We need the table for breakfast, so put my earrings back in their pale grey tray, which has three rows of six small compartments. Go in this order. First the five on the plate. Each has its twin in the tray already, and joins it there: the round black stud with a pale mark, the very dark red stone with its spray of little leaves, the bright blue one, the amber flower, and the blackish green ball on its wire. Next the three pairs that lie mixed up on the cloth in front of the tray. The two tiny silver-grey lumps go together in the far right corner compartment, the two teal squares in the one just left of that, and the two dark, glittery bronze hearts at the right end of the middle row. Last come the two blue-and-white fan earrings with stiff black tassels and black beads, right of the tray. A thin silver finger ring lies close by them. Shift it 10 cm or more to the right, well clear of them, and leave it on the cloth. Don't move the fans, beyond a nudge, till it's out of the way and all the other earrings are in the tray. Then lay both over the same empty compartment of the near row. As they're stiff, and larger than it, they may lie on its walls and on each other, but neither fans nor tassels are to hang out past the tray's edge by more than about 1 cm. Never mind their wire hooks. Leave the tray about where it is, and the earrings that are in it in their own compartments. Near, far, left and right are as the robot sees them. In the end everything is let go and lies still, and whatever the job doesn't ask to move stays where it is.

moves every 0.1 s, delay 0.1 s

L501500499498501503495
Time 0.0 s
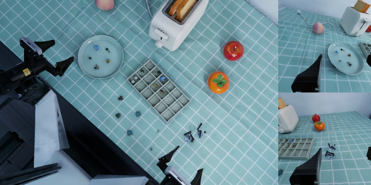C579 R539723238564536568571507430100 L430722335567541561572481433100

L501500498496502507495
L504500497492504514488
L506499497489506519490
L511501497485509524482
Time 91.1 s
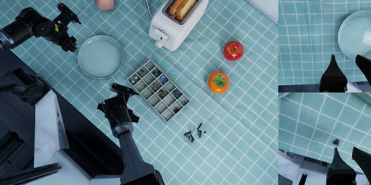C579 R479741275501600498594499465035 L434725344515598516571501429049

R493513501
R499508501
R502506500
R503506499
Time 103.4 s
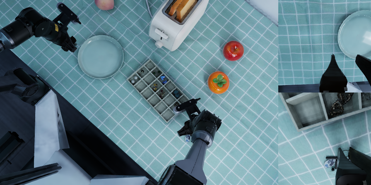C579 R549752267501600501590499543018 L434725344515598516571501429049

R497502500
R498501500
R498502499
R497502499
R498501500
R498502500
R497502499
R498494499
R498486499
R509479489499505500500
R522473479500511500500
R538476467500519500500
R547483458500524500500
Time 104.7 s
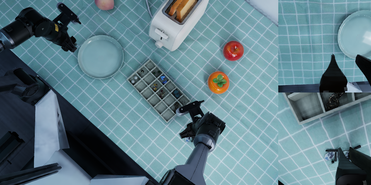C579 R552748262500600500593500536018 L434725344515598516571501429049

R547492457500524500500
R544498460501523500500
R536504469501518500500
R530510476501514500500
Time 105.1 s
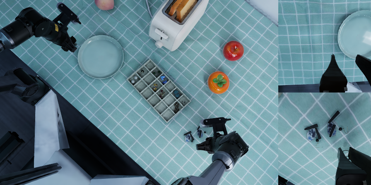C579 R565747248499600500600501509018 L434725344515598516571501429049

R520512486501508499500
R515511493501504498500
R510505498
R506502499
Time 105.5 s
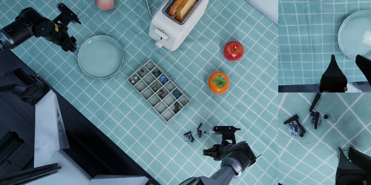C579 R571751242499600500600501499018 L434725344515598516571501429049

R503499499
R503498499
R503499499
R503499499
R503499499
R502499499
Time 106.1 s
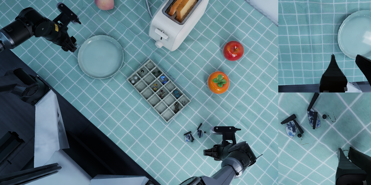C579 R571752242499600500600501499018 L434725344515598516571501429049

R502499500
hold
hold
hold
R500499501500500500514
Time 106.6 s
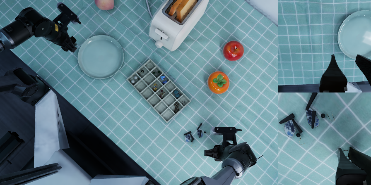C579 R572752242499600500600501499018 L434725344515598516571501429049

R500499501500500500511
R500499501500500500505
hold
hold
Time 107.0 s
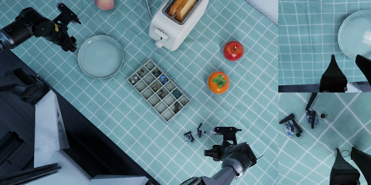C579 R572752242499600500600501499029 L434725344515598516571501429049

hold
R499492500
R500485500
R492476509500508500500
R482469518500515500500
R472473528500526501500
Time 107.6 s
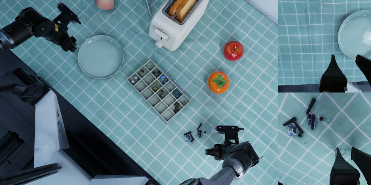C579 R572747244500600501600500495029 L434725344515598516571501429049

R466480534500533501500
R466489534500535501500
R468495532500533501500
R473499527500528500500
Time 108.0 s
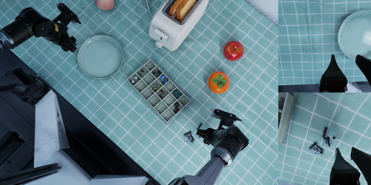C579 R561742255500600500593500463029 L434725344515598516571501429049

R477502523499524500500
R484505516499517500500
R490508511499511500500
R495506505499506500500
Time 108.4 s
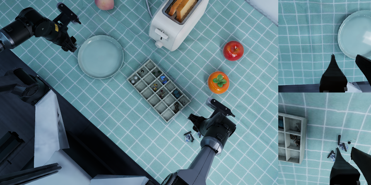C579 R553742262499600499581500441029 L434725344515598516571501429049

R499504503
R500502501
hold
hold
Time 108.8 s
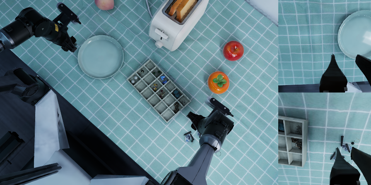C579 R553744263499600498579500438029 L434725344515598516571501429049

hold
hold
hold
hold
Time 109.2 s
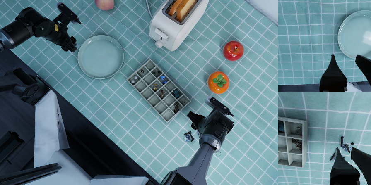C579 R553744264500600498578499438029 L434725344515598516571501429049

R502502503500499499500
R504504507500498500500
R507505510500497500500
R509504513501497499500
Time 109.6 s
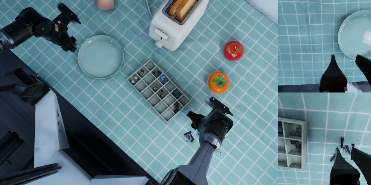C579 R553745264500600498579499439029 L434725344515598516571501429049

R507508511501497499500
R505512509501497499500
R504514506
R503513504
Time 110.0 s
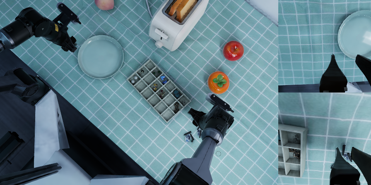C579 R555748267500600498580499440029 L434725344515598516571501429049

R502510502
R500508500
R499505499
R499502498
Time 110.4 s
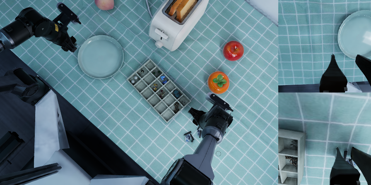C579 R556752268501600499580499440029 L434725344515598516571501429049

R499501498
R499501498
R499501498
R499501498
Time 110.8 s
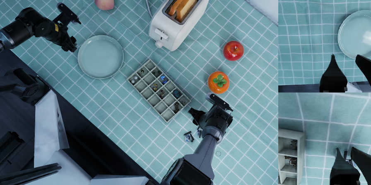C579 R556752268501600499581499441029 L434725344515598516571501429049

R499501498
R499501499
R499501499500500501472
R499501499500501501472
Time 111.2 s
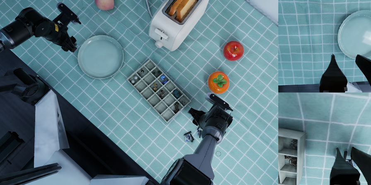C579 R556752268501600499581499441022 L434725344515598516571501429049

R499501499500501501486
R499501499500501501495
R499501499500501500495
R500501499500501500495
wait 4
R500492499
R500484499
R492471503499499500495
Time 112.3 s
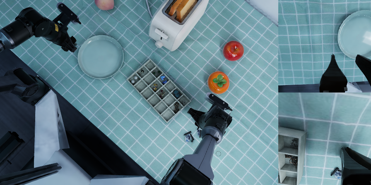C579 R556752268501600499581499442006 L434725344515598516571501429049

R485458508500497500495
R467459522501493499495
R451465531501489499495
R440476536501487499495
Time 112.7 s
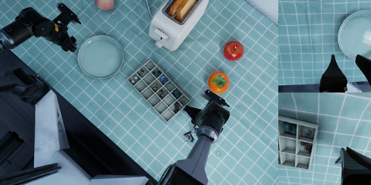C579 R549743271500600498584499446006 L434725344515598516571501429049

R438483537502486499495
R443490534502488499495
R449495532502489499495
R459501526501491499495
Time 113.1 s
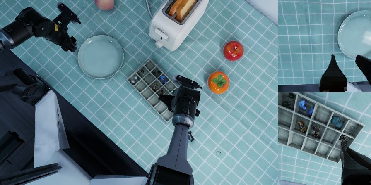C579 R529740283500600498592499460006 L434725344515598516571501429049

R466504522501493499495
R477505517501496499495
R485505514502498499495
R493500512503499499495
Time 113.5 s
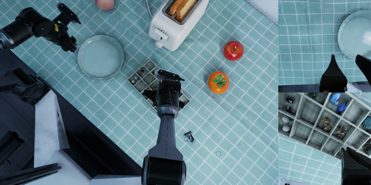C579 R518743287500600495595498468006 L434725344515598516571501429049

R498496511504499499495
R500494510503499499495
R500494509503499499495
R500494508503500499495
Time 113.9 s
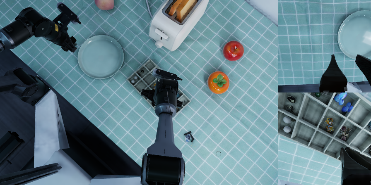C579 R517745288500600496595498468006 L434725344515598516571501429049

R500493508503500499495
R500494507
R500496505
R500497502
